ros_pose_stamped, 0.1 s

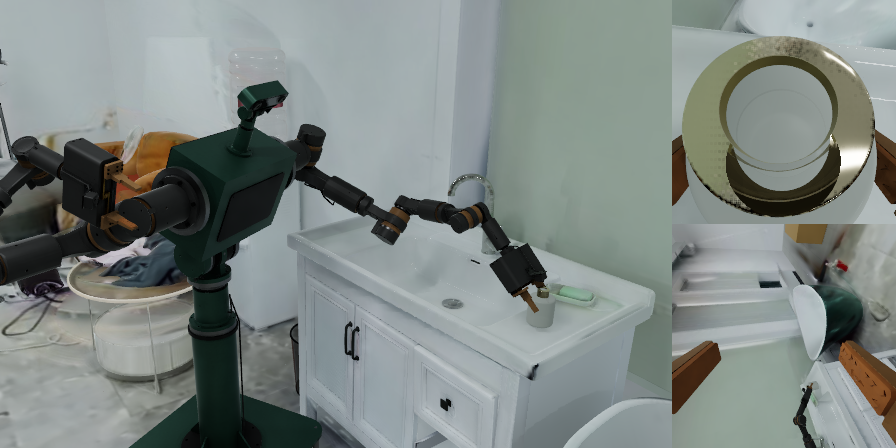R 261 -503 452, 96 0 -28, -27 2 -96, 72. L 867 247 69, 68 -20 -71, -27 -96 1, 65. Base. Camera 1107 -1296 819, -45 83 -34, 88 47 0
right_pose: {position: {x: 0.2614, y: -0.5031, z: 0.4518}, orientation: {x: -0.557, y: 0.572, z: -0.421, w: 0.430}}
right_gripper: {position: 0.0719}
left_pose: {position: {x: 0.8672, y: 0.2471, z: 0.0694}, orientation: {x: 0.916, y: -0.126, z: 0.377, w: 0.055}}
left_gripper: {position: 0.0653}
base: {forward: 0.0000, left: 0.0000, turn_left: 0.000}

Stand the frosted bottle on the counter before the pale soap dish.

right_pose: {position: {x: 0.2616, y: -0.5030, z: 0.4518}, orientation: {x: -0.557, y: 0.572, z: -0.421, w: 0.430}}
left_pose: {position: {x: 0.8674, y: 0.2480, z: 0.0668}, orientation: {x: 0.916, y: -0.126, z: 0.377, w: 0.054}}
left_gripper: {position: 0.0591}
